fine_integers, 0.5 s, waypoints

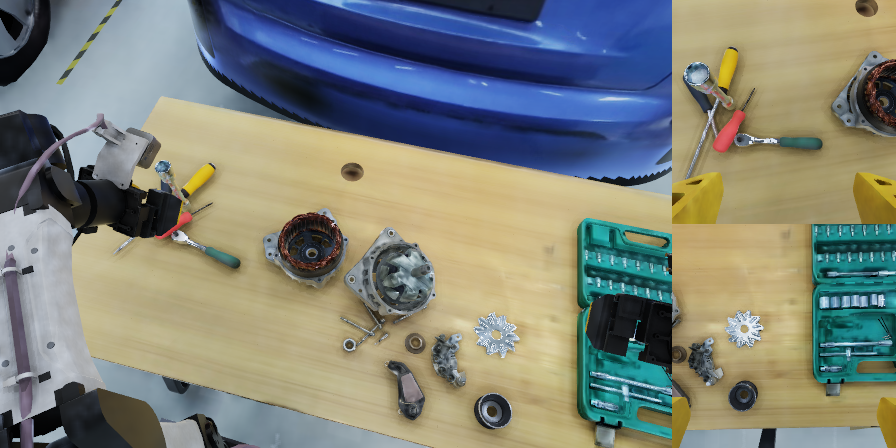R 274 -276 314, 44 -1 -90, 1 -100 2, 94. L 311 389 265, 60 -12 -79, -14 -99 4, 66. Camera 47 37 824, 46 12 -88, 26 -97 0
27428,-27565,31402,30467,189,7124,9400,31067,38937,26469,28903,-1792,9860,6597

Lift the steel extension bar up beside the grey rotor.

27428,-27565,31403,30466,189,7124,9400,37878,49370,18801,25041,-6034,13346,6512
